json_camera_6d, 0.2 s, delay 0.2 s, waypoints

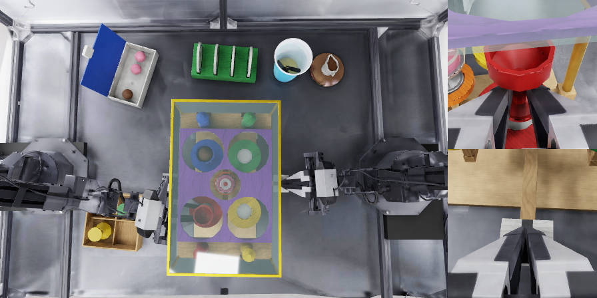R 154 90 794, -84 10 53, -6 -99 10, 0. L -49 150 720, 94 17 31, -15 98 -10, 10. Camera 865, -1 -9 -100
{"right": {"position": [0.154, 0.090, 0.794], "rotation": [-0.533, -0.047, -0.845, -0.063, -0.993, 0.096], "gripper": 0.000}, "left": {"position": [-0.049, 0.150, 0.720], "rotation": [0.321, -0.048, -0.946, -0.147, 0.984, -0.100], "gripper": 0.010}}

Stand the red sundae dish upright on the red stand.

{"right": {"position": [0.155, 0.089, 0.795], "rotation": [-0.540, -0.045, -0.841, -0.064, -0.993, 0.095], "gripper": 0.000}, "left": {"position": [-0.049, 0.149, 0.726], "rotation": [0.333, -0.040, -0.942, -0.147, 0.985, -0.094], "gripper": 0.000}}
